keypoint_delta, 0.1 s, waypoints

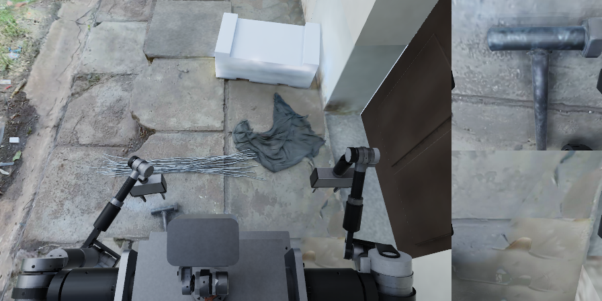R 383 1108 410, -1 100 -4, 100 1 0, 82. L -353 1268 433, 5 99 -16, 99 -3 13, 82. Camera 1412, -1 88 47, 100 2 0

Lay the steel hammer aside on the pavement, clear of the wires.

R500500500500501499500501499 L527569450501496482503492470
